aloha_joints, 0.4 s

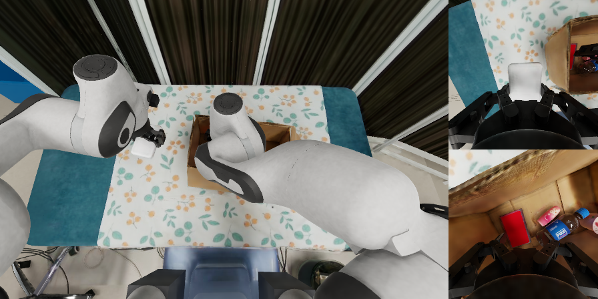R joints 8 22 18 -120 -9 144 14, 534 9 103, 3 4 -100, -46 -89 -5, 85. L joints -42 -5 40 -131 9 127 -43, 506 245 238, 2 7 -100, -19 -98 -7, 66. Camera 240 -1 850, 37 0 -93, 2 -100 1
[-0.734, -0.092, 0.693, -2.290, 0.164, 2.224, -0.743, 0.77, 0.133, 0.387, 0.317, -2.101, -0.158, 2.508, 0.242, 1.00]

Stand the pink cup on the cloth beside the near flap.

[-0.734, -0.092, 0.694, -2.287, 0.164, 2.220, -0.742, 0.59, 0.149, 0.359, 0.285, -2.112, -0.145, 2.476, 0.367, 1.00]
